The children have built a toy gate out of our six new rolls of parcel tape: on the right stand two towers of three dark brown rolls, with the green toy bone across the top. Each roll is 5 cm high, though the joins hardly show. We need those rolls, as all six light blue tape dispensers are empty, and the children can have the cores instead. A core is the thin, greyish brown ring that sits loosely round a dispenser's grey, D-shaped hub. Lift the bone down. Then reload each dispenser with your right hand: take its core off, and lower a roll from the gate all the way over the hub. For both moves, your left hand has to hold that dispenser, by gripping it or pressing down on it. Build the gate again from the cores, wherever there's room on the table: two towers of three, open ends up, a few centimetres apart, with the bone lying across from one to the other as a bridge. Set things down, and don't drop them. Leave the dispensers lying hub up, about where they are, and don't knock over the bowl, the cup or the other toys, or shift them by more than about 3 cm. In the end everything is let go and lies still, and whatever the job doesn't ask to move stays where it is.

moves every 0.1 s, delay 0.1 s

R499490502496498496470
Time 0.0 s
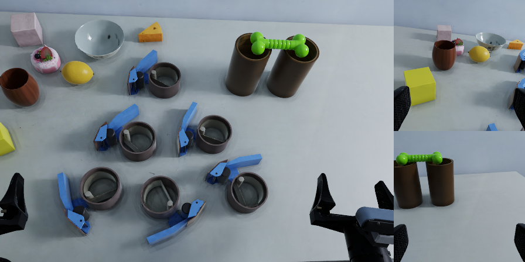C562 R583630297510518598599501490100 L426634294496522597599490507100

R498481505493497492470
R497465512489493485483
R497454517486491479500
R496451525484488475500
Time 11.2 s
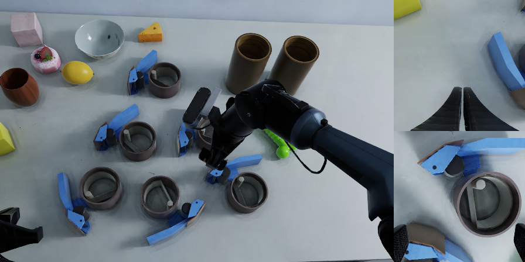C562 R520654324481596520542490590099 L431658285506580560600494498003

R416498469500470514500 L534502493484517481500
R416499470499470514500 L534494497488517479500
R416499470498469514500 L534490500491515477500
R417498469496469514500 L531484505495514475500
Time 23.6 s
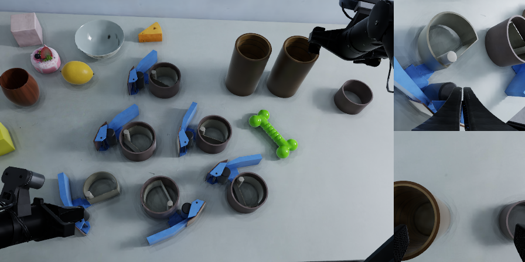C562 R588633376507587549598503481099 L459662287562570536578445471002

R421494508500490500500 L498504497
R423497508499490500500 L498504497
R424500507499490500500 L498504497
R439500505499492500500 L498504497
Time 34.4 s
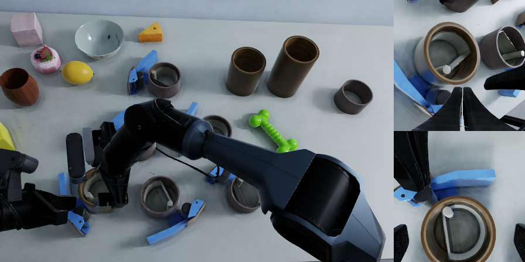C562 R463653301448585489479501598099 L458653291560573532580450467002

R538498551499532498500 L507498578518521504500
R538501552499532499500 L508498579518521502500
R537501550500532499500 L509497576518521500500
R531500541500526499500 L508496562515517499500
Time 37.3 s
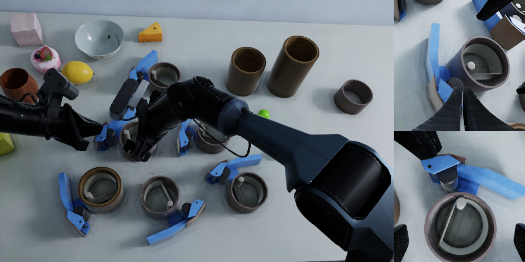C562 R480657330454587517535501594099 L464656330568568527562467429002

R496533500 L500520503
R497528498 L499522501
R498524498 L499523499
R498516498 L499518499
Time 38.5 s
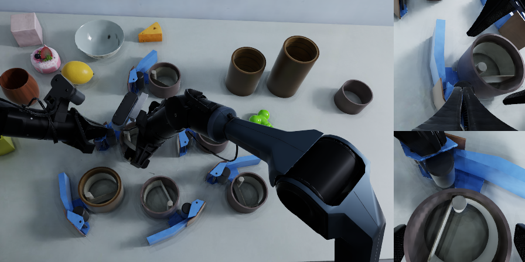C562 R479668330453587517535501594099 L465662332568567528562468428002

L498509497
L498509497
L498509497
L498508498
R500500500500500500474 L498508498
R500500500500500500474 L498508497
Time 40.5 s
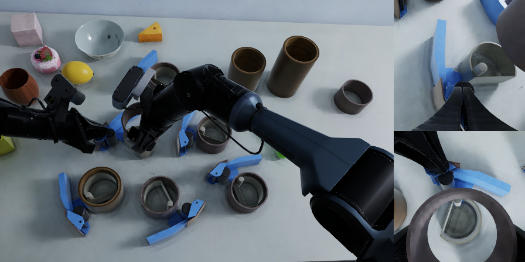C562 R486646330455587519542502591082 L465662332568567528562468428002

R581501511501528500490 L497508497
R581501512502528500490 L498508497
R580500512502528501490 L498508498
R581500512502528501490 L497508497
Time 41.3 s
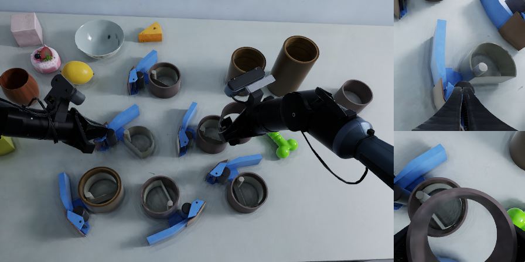C562 R538649336475588540587503549082 L465662332568567528562468428002

R581504509501528500490 L497508497
R581505509501528500490 L498508497
R581506508502527500490 L497508498
R581506507502527500490 L497508498
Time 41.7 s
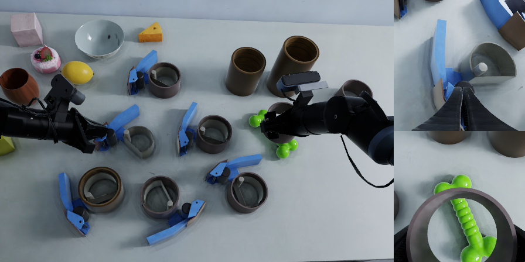C562 R565652339488588545598503519082 L465662332568567528562468428002

R581510507501527500490 L498508497
R580515507500527500490 L498508497
R577523507499526500490 L497508498
R574525508500525499490 L497508498
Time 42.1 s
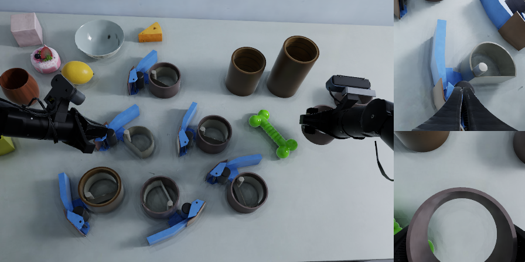C562 R591657341502589546599504489082 L465662332568567528562468428002

R560520509501520499490 L498508497
R548515508502516499490 L497508497
R529507507502509499490 L497508497
R515501505502504499490 L498508498
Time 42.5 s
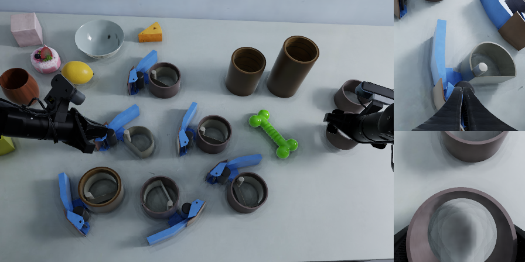C562 R609665343512589543594504467082 L465662332568567528562468428002

R508497504 L498508497
R505496504 L497508497
R505496504 L497508497
R505496504 L498508498
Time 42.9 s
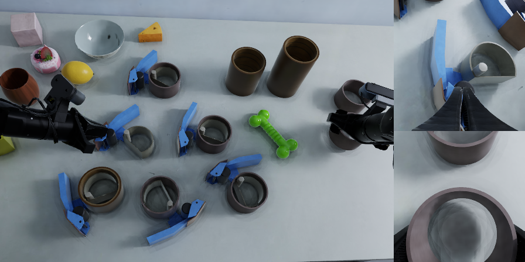C562 R611666343513589543594504465082 L465662332568567528562468428002

R504497503 L497508497
R502498502 L497508497
L498508497
L498508497
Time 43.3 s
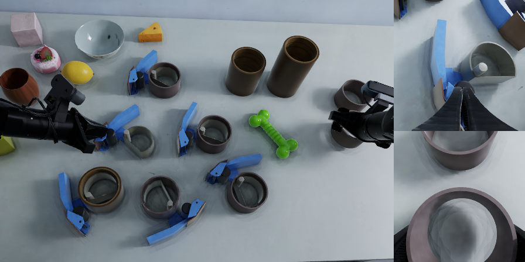C562 R612665344514588545594503465082 L465662332568567528562468428002

L497508497
L497508498
R499505500 L497508497
R498509500 L497508497
R497513500 L498508498
R497515498 L498508497
R497513497 L497508497
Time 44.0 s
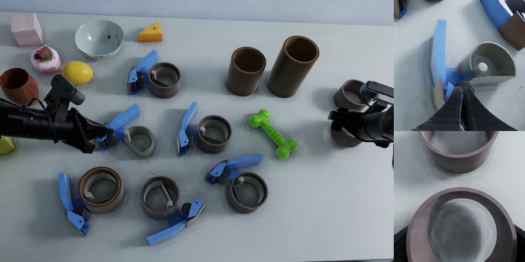C562 R613666345514588546593503465082 L465662332568567528562468428002

R497508496 L497508497
R497505496 L497508497
R497504496 L498508497
R497504496 L498508497
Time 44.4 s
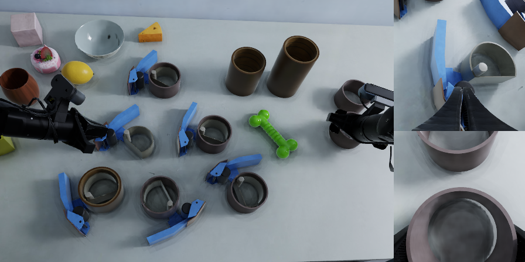C562 R613668345514588546593503464082 L465662332568567528562468428002

R497504496 L497508497
R497503497 L497508498
R498502498 L497508498
L497508497
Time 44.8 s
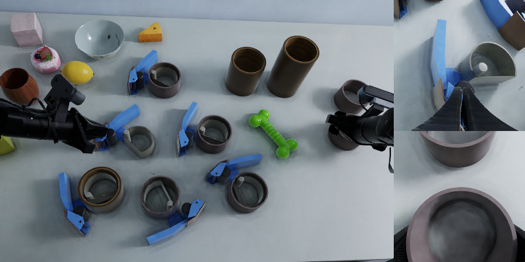C562 R612669344514588545593503464082 L465662332568567528562468428002

L498508497
R499500500500500500519 L498508497
R499500500500500500519 L497508498
R499500500500500500513 L497508498
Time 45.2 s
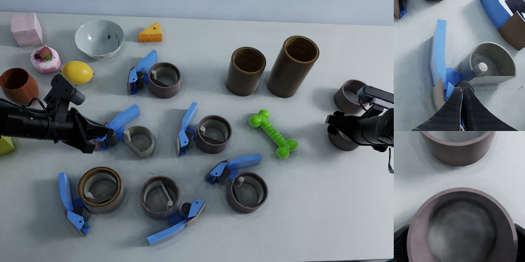C562 R612669344514588545593503464092 L465662332568567528562468428002

L497508497
L497508497
L498508497
R501486500 L498508497
R501473500 L497508498
R499457501 L497508498
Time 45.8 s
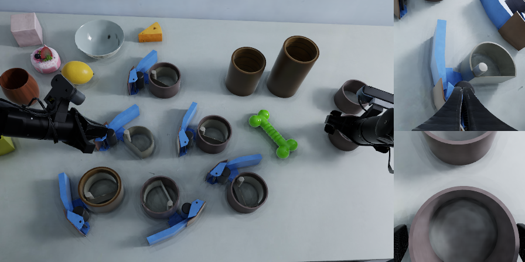C562 R612668344514589544593503464099 L465662332568567528562468428002

R498445504501498499500 L497508497
R485442516501494499500 L497508497
R473444527501491499500 L497508498
R463447537500488499500 L498508498
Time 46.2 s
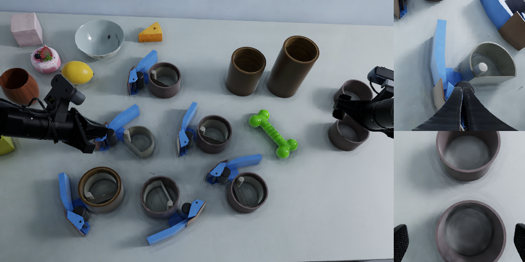C562 R609653347512588546594504467099 L465662332568567528562468428002

R458449540500487499500 L498508497
R455456544500487499500 L497508497
R453464545500486499500 L497508497
R452475547499486499500 L498508497
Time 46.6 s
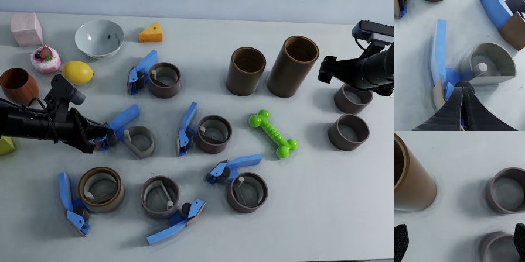C562 R594637362506587549598504482099 L465662332568567528562468428002

R451482548499485498500 L497508498
R460490539499488499500 L497508497
R468494529499490499500 L497508497
R484497515499494499500 L497508497
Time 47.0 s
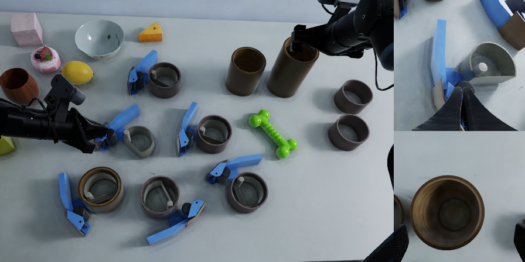C562 R578631378499587550600503497099 L465662332568567528562468428002

R493497506500497499500 L498508497
R499497501 L498508497
R500497500 L497508497
R500497500 L497508497
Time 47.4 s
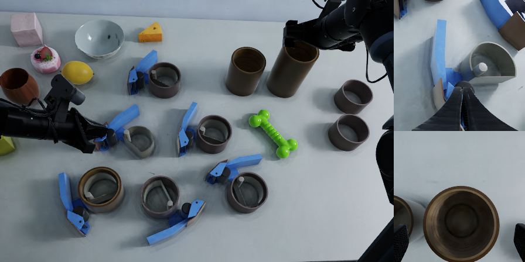C562 R575632380498587550600503500099 L465662332568567528562468428002

R500497500 L498508498
R500497500 L497508498
R500498500 L497508497
L498508497
L498508497
L497508497
R500507505 L497508497
R500515510 L498508497
R500523511 L498508497
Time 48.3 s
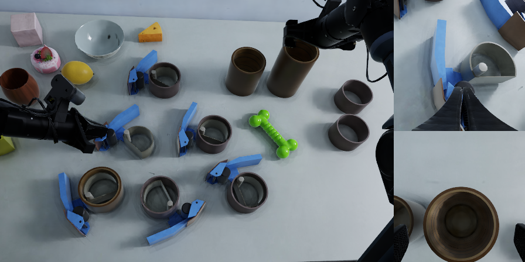C562 R575632381498587549600502501099 L465662332568567528562468428002

R500527510 L497508498
R500526506 L497508497
R500527503 L497508497
R500523502 L498508497
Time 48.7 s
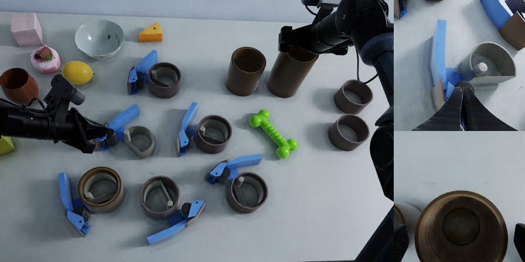C562 R575639383498587550600502501099 L465662332568567528562468428002

R500520502 L497508497
R500513501 L497508498
R500508501 L497508497
R500505500500500500479 L497508497
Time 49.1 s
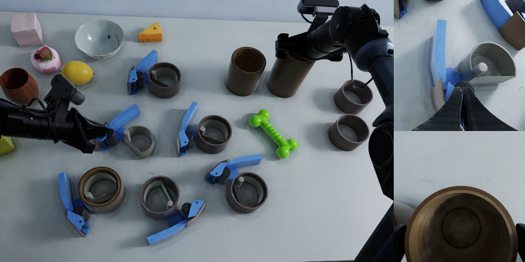C562 R575644383498587550600502501099 L465662332568567528562468428002

R500505500500500500479 L497508497
R500505500500500500489 L497508498
R500504500500500500491 L497508497
R500504500500500500491 L498508497
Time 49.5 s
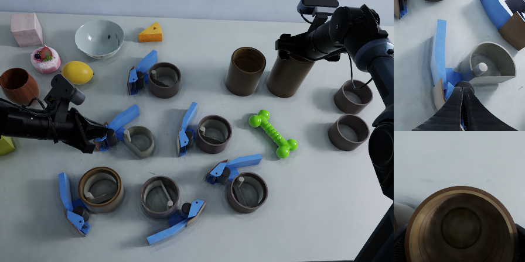C562 R575644383498587550600502501088 L465662332568567528562468428002

R500504500500500500491 L498508497
R500490500 L497508497
R500476499 L497508497
R483470490500494500490 L498508497
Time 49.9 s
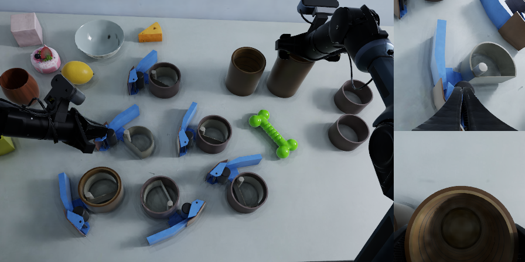C562 R575644383498587550600502501088 L465662332568567528562468428002

R466467482501488500490 L497508497
R445475472502480500490 L497508497
R432485465503476500490 L498508497
R426493462503474501490 L498508498
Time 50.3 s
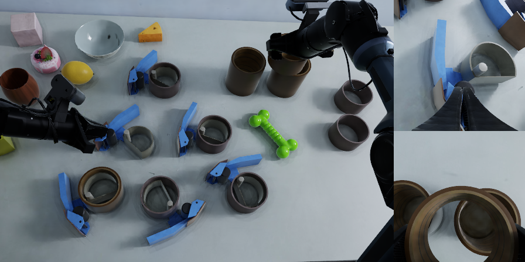C562 R564638377491587548599502515088 L465662332568567528562468428002

R426496463504473501490 L497508498
R426495464505473501490 L497508497
R427496465505474502490 L498508497
R427498465505474502490 L498508497
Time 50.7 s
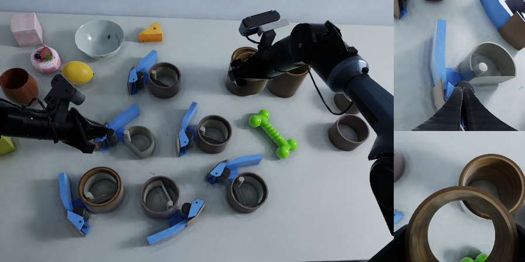C562 R539641363476587544589502545088 L465662332568567528562468428002

R427500465505474502490 L497508498
R427501464505474502490 L497508497
R428502464504474503490 L497508497
R428503464504474503490 L497508498
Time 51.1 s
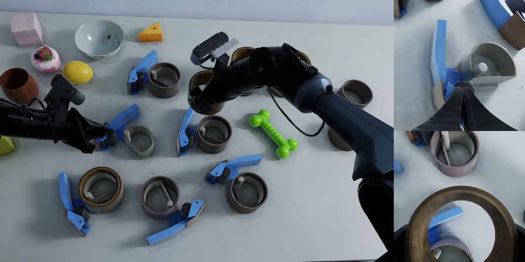C562 R515644350463585537572502570088 L465662332568567528562468428002

R427506465503474503490 L498508498
R428509465502475502490 L497508497
R428508466502475502490 L497508497
R444507476502481503490 L497508497
